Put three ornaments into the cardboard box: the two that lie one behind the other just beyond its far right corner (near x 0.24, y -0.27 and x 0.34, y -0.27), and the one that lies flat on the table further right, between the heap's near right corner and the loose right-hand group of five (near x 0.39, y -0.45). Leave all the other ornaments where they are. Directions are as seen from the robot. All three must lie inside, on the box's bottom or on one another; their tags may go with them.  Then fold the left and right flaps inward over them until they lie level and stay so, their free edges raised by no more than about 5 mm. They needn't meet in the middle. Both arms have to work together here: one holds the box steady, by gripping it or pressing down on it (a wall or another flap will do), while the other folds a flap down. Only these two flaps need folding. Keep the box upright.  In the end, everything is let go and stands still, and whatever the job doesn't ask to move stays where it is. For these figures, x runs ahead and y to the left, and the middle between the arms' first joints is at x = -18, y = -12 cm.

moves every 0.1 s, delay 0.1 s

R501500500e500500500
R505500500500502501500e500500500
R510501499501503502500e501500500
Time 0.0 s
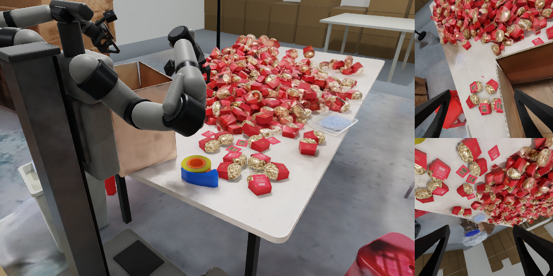C529 R496588524538582543471467590089e486577416 L405574578553561559543540420089e309549510

R516501498501505503500e501500499
R521499498502507502500e501500499
R525497498503509502500e501500499
R529501497503511504500e501502499
R532500495504512505500e501502498
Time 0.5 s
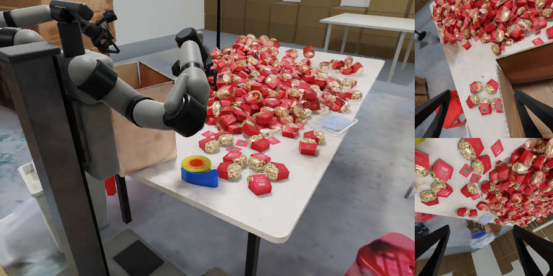C529 R506591523537584539483465592089e486577416 L405574578553561559543540420089e309549510

R534502494504512506500e502503498
R536504493504513506500e502503498
R537502493505514506500e503503499
R537506492505514507500e503504499
R536507492505514508500e504506499
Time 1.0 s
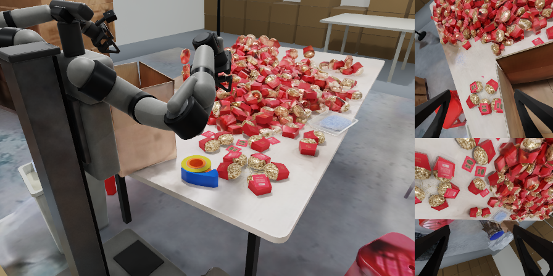C529 R522596520534587536508460591089e487579416 L405574578553561559543540420089e309549510

R535508492506514508500e504507500
R532508494506514507500e504508501
R528510495506513507500e504508503
R522514498505512508500e504507504
R520517499504511509500e505508506
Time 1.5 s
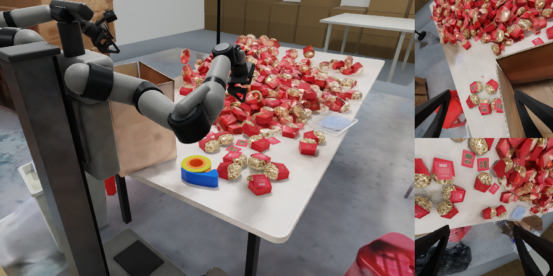C529 R536606517525591534537458583089e490583417 L405574578553561559543540420089e309549510

R517519502504511510500e506508507
R514518505504510509500e506508508
R509519508503509508500e506507509
R504521511503508509500e506507511
R499521514502506509500e506507512
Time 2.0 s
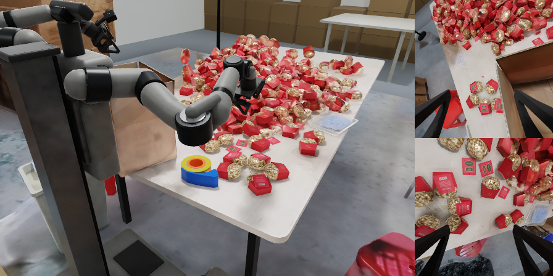C529 R538619519514593534554464576089e492586421 L405574578553561559543540420089e309549510

R494521516501505508500e506506513
R489520518501504507500e506505514
R486519520500503506500e505504515
R483519520499502506500e505503516
R480517520499500505500e505502516
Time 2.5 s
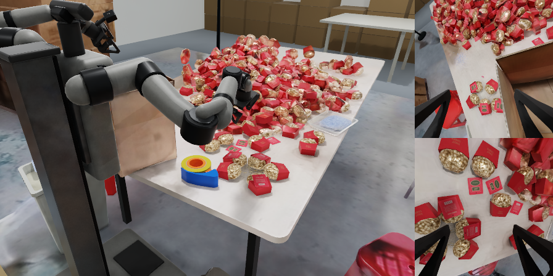C529 R530633528500595532562475574089e494589428 L405574578553561559543540420089e309549510

R479514519498499504500e505501516
R477514518497499503500e504500516
R476513517497499502500e504499516
R477512515498498502500e503499515
R479510513498498501500e503498513
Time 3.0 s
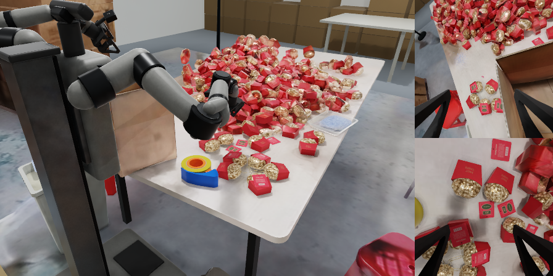C529 R515642536492596526560484578089e496589435 L405574578553561559543540420089e309549510

R481510510497498500500e503498513
R481508509497498500500e502497512
R485506507498498499500e502497511
R488505506498499499500e501497509
R491504504498499499500e501498508
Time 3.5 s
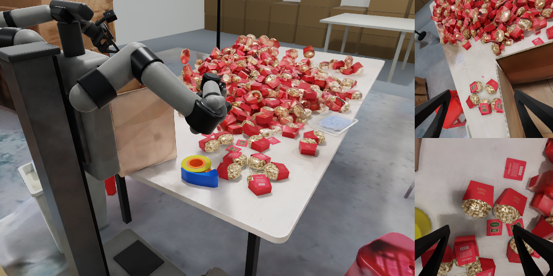C529 R504647539489597521557489582089e497589440 L405574578553561559543540420089e309549510

R495503503e501499506
R500502502e501499503
R502501501e500499502
R503500500
R504500500
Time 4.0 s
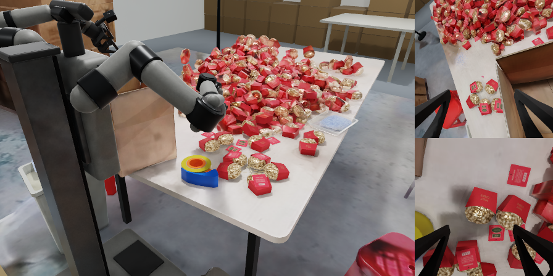C529 R502648540488597520556490582089e497588441 L405574578553561559543540420089e309549510

R504500500
R504500500
R504500500
R503500500
R502501499
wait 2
R497512502
R493523504
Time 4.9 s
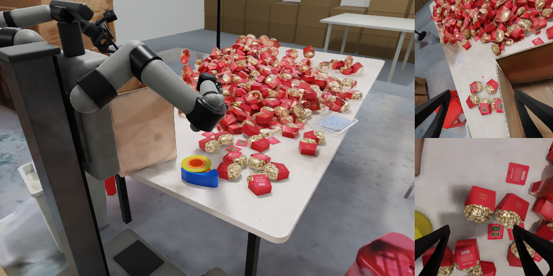C529 R503648540490597520556488582089e497590442 L405574578553561559543540420089e309549510

R489534505
R489539506
R492538506
R493534507
R494527506
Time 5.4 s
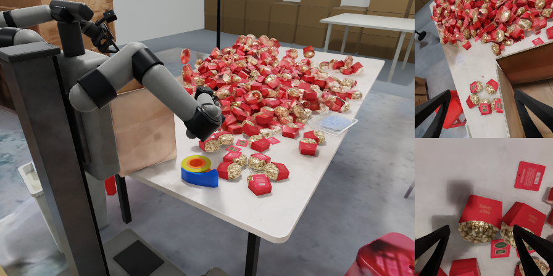C529 R500665543491598520557489581089e495597446 L405574578553561559543540420089e309549510

R493524505
R495517504
R496513502
R497507501
R497504500
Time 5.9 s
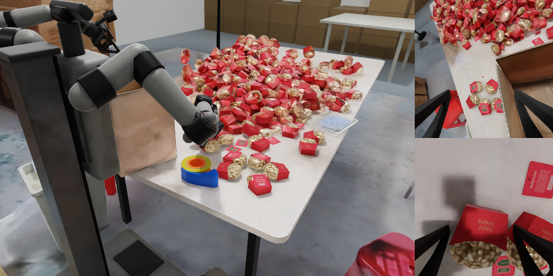C529 R499672545490597520557489581089e493602448 L405574578553561559543540420089e309549510

R497502500
R497502500
R497502500
R497502500
R498502500
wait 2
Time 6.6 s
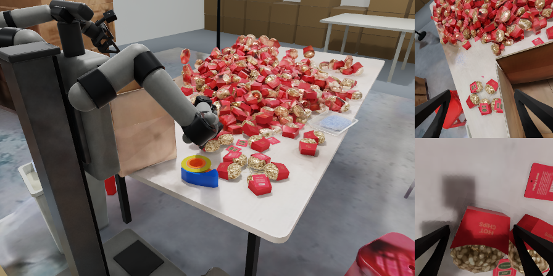C529 R498672545490597520557489582089e493602448 L405574578553561559543540420089e309549510

hold
hold
R500500500499500500460
R500500500499500500460
R500500500500500500460
R500500499500500500460
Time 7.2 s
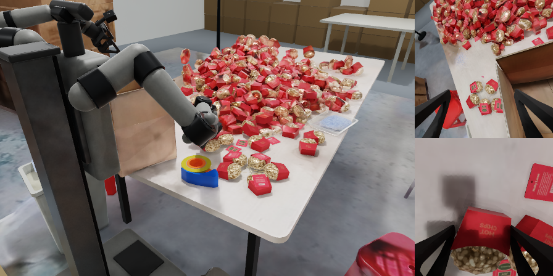C529 R498673545490597520557489582074e493603448 L405574578553561559543540420089e309549510

R500499499499500500460
R500499499499500500460
R500485497 L503501504498505503500
R500471495 L506501507497509506500
R500449493500500501490 L507501513496513510500
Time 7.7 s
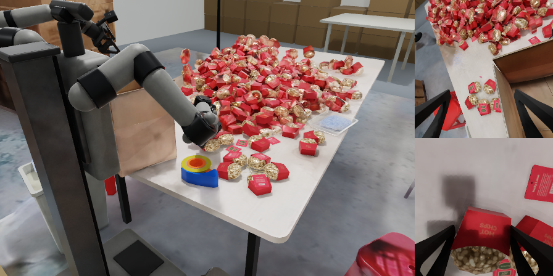C529 R497669544489597520556490582074e494600447 L406575579555564554536540416089e310547512

R503436492500500501490 L509502514495516512500
R503429490499500502490 L509503514495517513500
R500429489499499503490 L511502513496517512500
R496430488499499503490 L511502512496518512500
R495431488499499503490 L510502512497518512500
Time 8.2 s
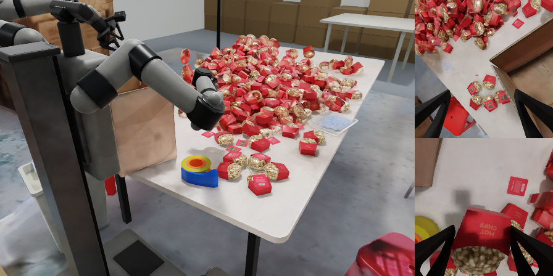C529 R496637541484597520555492583074e498583442 L410576585552579531501536407089e316538520

R492431488499499504490e502447491 L509503511497518512500
R492431488498499505490e499443492 L508503510498518512500
R490429489499499503490 L507503509499518512500
R486430490499498503490 L507502508499518512500
R473436490498499503490 L507502508500518512500
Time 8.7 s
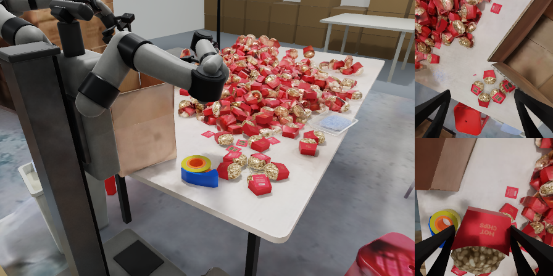C529 R491603536476595518552498585074e498562439 L414577590541590513465529411089e324531528

R464440491498499503490e490458500 L506503508500519511500
R452448494499498502490e489458504 L505503507501519511500
R447454496499499501490 L504503507501519511500e518490511
R439468500 L505503505502519510500e518491510
R429480500499499500490 L503503505503519510500
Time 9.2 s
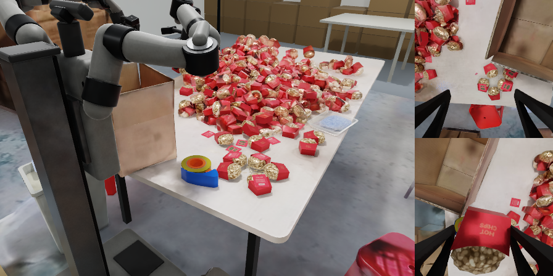C529 R469580534472595516553502585074e495548445 L416579593526596502433520429089e331527534

R427491502498500499490e494479539 L503502503504520509500
R429497503499500497490e492482550 L502503504504520509500
R432509503499500496490 L501503502504520508500
R435519505499500496490 L500503503504519508500
R441539503496498497490 L499503502504520507500
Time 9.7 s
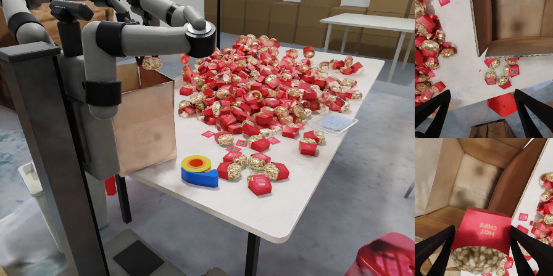C529 R435583536475596514554502584074e492542466 L417580594513599502410513458089e336525538

R453549507497502495490e469469531 L500503501505520506500
R461562508497502495490e467468525 L499503500505520505500
R472564506498502494490 L498502499505520505500
R484558510500502495490 L497502499505520504500
R482560507499500497490 L497502499505521504500
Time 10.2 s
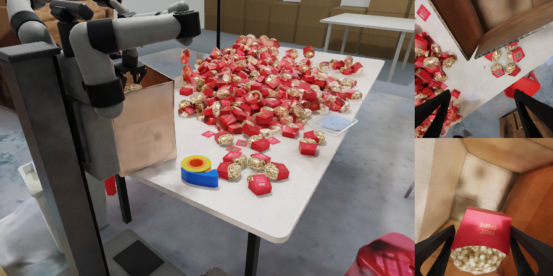C529 R421613540483598512558500581074e482539484 L416581593506600507400506494089e339525541

R481562504e483515534 L497502498505521503500
R481562505499498500490e483520533 L498502497505520501500
R485562506500496500490 L497502496505521500500
R485563507501495501490 L496502495504521500500
R488560502500494501490 L494502495504520500500
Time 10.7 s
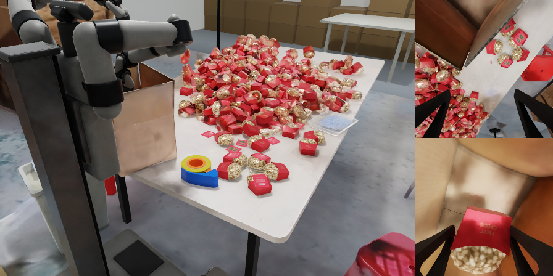C529 R415646543485598510556500583074e475551499 L414582591507599513405503532089e339526542

R490555501500494501490 L495503494504521500500
R491544501499495500490 L494503492503521500500
R493537498498495500490e489522513 L494503491502521500500
R493524499499496501490 L493503491502521500500
R496517499499497500490 L493503490502521499500
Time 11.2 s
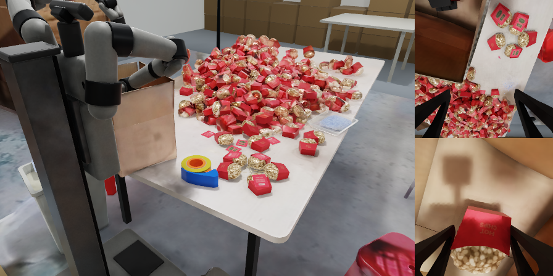C529 R413668544486599510548498588074e471565507 L412583587514598516427500568089e337527543

R497508498 L493504491501518499500
R497502498 L493504492500514500500
R498500498 L494504495500510500500
R498500498 L496503496500507500500
R498500498 L497502498499503500500
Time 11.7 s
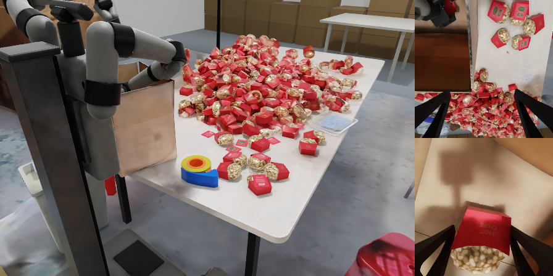C529 R412669544486599509547498588074e470566508 L410584584518597514441500581089e334529544

R498500498 L498501499
R498500498
R498500499
hold
hold
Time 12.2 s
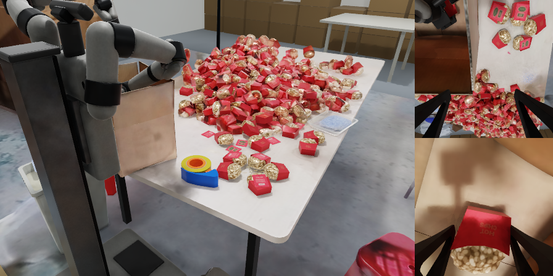C529 R412670544485599509547499588074e470567508 L409584584518597513442500581089e334530544

hold
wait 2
R500499500500500500517
R500499500500500500517
R500500500500500500516
hold
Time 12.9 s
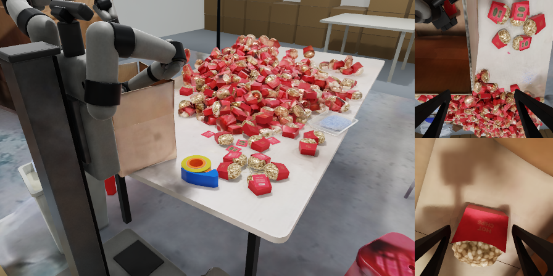C529 R412670544485599508547499588089e470566507 L409584584518597513442500581089e334530544

hold
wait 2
R501485500
R501471500
R503449499500501501500
R510440496500501500500
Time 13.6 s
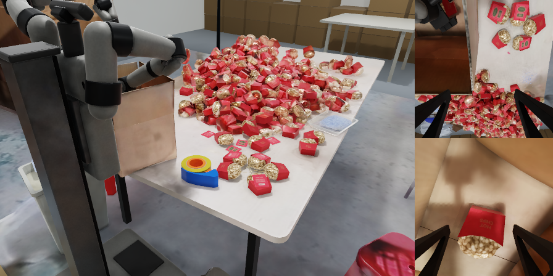C529 R410659544483598509546500589089e472559504 L409584584518598513442500581089e334530544

R516434495501501501500
R519434494502501501500
R523434492501502501500e519462455
R523435490501502502500e517466451
R524436490502502501500
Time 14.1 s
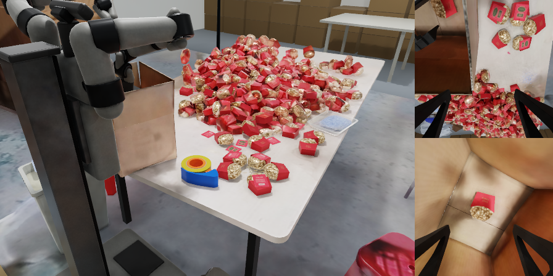C529 R415626541476597511546501589089e478539488 L409584584518598513442500581089e334530544

R526436491502502499500
R524433494
R525435493
R535441492501504499500
R544447493501506499500
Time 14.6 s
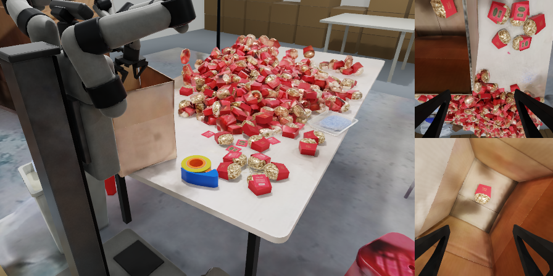C529 R426594537475596512546501589089e479526464 L409584584518598513442500581089e334530544

R558462495501508500500
R565473498502509500500
R570487501502511501500
R571497502502511502500
R569509501501511503500
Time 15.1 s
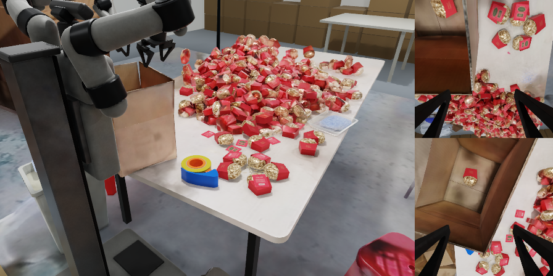C529 R460582537477596518559499581089e481527445 L409584584518598513442500581089e334530544

R569514502501511502500
R566522503500511501500
R563527504500511501500
R558535506499511500500
R555541508499511499500
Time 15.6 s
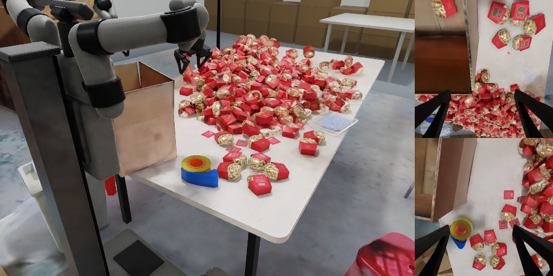C529 R489592540479595522572500569089e485534444 L409584584518598513442500581089e334530544

R548548511498510498500
R541552513497509498500
R536557514496509498500
R533559514496509498500e518537528
R527562513496508498500e516541527
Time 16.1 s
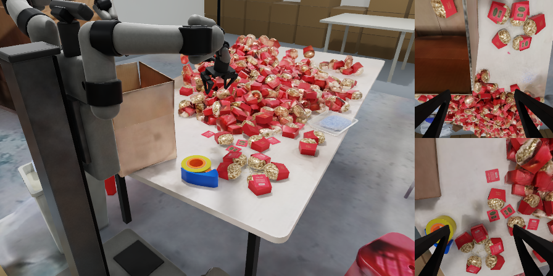C529 R511618546486597521582500557089e492546455 L409584584518598513442500581089e334530544

R525564513497508498500
R520560512497507498500
R515554513498505499500
R507543512499503499500
R503537510
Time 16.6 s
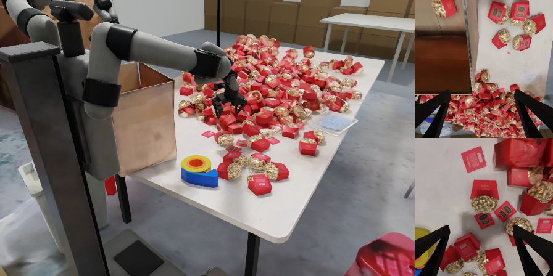C529 R521646551490598517588501547089e497563467 L409584584518598513442500581089e334530544

R500525508
R501517506
R502506505
R502501503
R503498503
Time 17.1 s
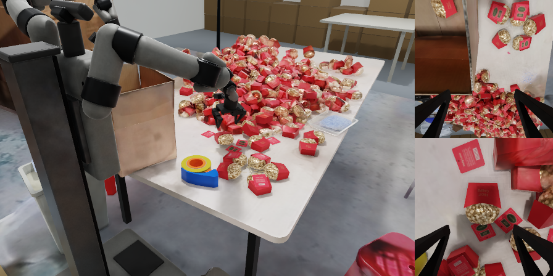C529 R520654552490598516588501547089e497569470 L409584584518598513442500581089e334530544

R503498502
R503498502
R503498502
R503498502
R503498502
R503498502
R503498502
R502499501
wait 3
R498506502502497497500
R495514504503493494500
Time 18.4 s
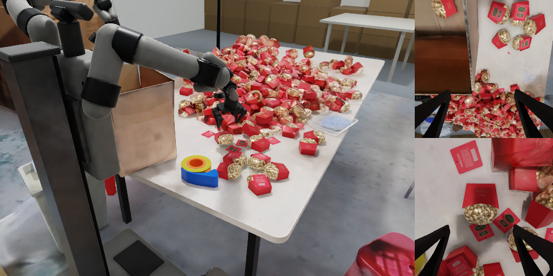C529 R521654554493598519588497548089e497570471 L409584584518598513442500581089e334530544

R490525504503492494500
R489533503503492495500
R492532503501495498500
R492528504
R497522504
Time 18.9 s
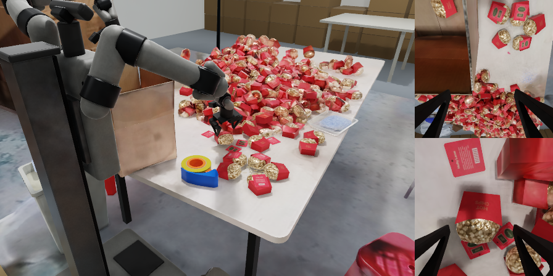C529 R518667556498598522582489556089e496576471 L409584584518598513442500581089e334530544

R498518503
R498513503
R498509503
R499504502
R499501501
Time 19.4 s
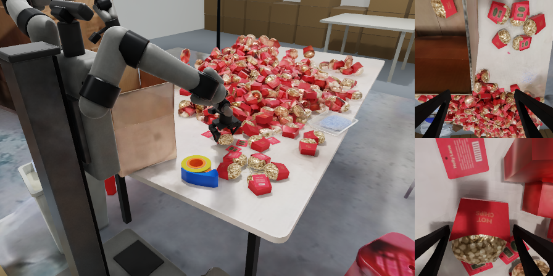C529 R518673557497598521582490556089e495580474 L409584584518598513442500581089e334530544

hold
hold
R500500501500500500460
R500500501500500500460
R500500500500500500460
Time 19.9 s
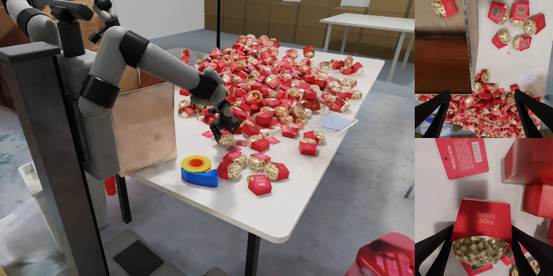C529 R518673557497598522582490556075e495580474 L409584584518598513442500581089e334530544

R500500500500500500460
R499501500500500500460
R500501500500500500460
R499486498
R499471496
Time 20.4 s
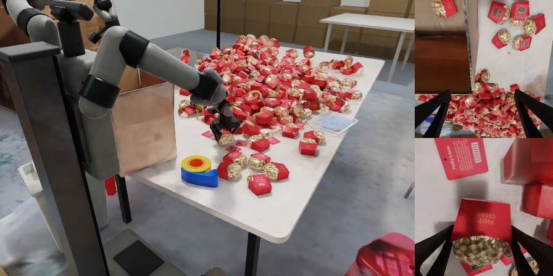C529 R517672558497598522582489557075e496577473 L409584584518598513442500581089e334530544

R497448494500499501490
R499436489500499502490
R497430487500498502490
R495431486500497503490
R491432485500496504490
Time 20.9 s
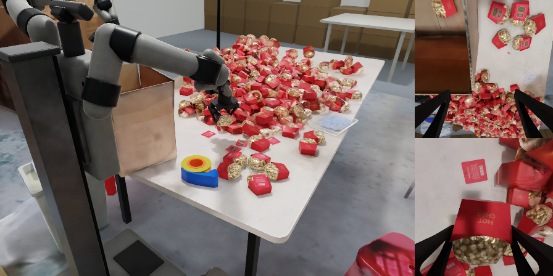C529 R514642555493597524579491561075e497562464 L409584584518598513442500581089e334530544

R490431486500495504490
R488431487501495504490e494469474
R485430488501494505490e493472475
R479434486500494505490
R474438485500494505490
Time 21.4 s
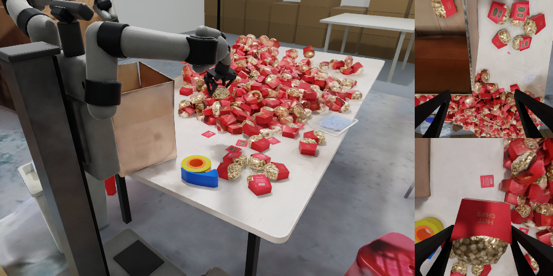C529 R507610549484596523573496568075e493546454 L409584584518598513442500581089e334530544

R462442486500493504490
R455445486500492502490
R445456485499493502490
R442463485499494501490
R437475485498494500490
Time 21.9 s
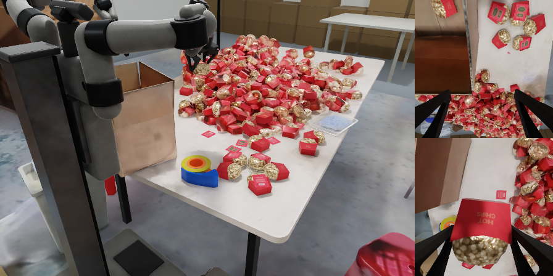C529 R484586544477595521563498577075e487535447 L409584584518598513442500581089e334530544

R434481486498494499490
R432489488498495498490e494490506
R432493489498495497490e496491514
R429504489496494497490
R430510488496494497490
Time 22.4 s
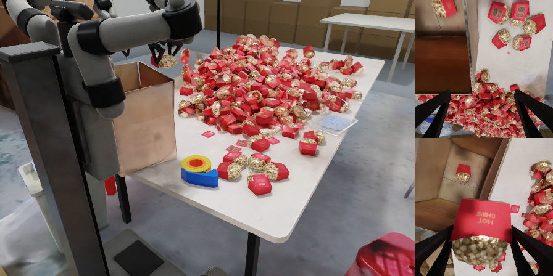C529 R451581538479596516557499582075e483529451 L409584584518598513442500581089e334530544

R436524489496494495490
R443537489495495493490e488493547
R462555490493497492490e485496545
R480562493493499491490
R494565497494500491490
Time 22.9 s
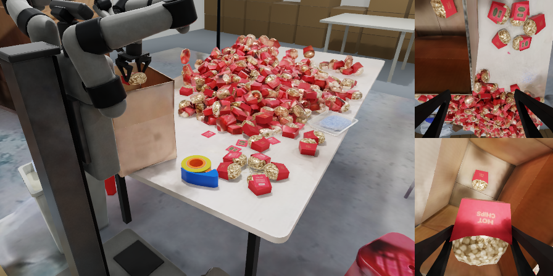C529 R430602535491599509553497585075e480529471 L409584584518598513442500581089e334530544

R495568494493499493490
R498568493493499493490
R501568493493499493490e488524542
R501568492494498493490e488528540
R503567491494498493490
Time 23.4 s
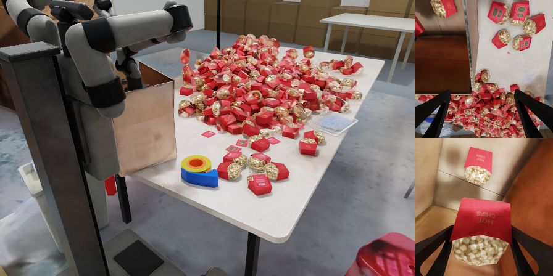C529 R432636533506600500551497586075e476540491 L409584584518598513442500581089e334530544

R501562492494498496490
R499558494496499498490
R498548497
R498541496498499499490
R497528498
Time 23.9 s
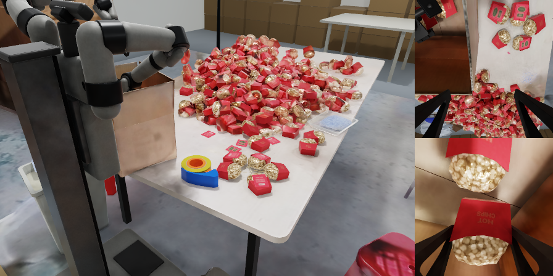C529 R433663531511599494551499586075e473555503 L409584584518598513442500581089e334530544

R498520498
R498509498
R501504498e497498502
R501501499e497496501
R502501498
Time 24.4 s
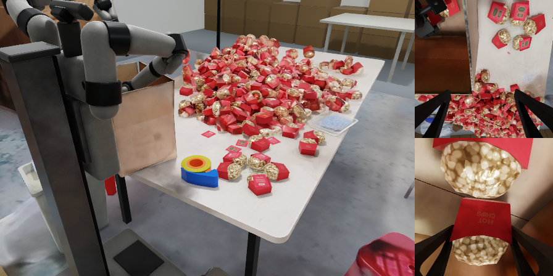C529 R432668531511599495550499587075e471560505 L409584584518598513442500581089e334530544

R502500497
R502500497
R502500497
R502500497
R502500497
R502500497
R501501497
R501501498
hold
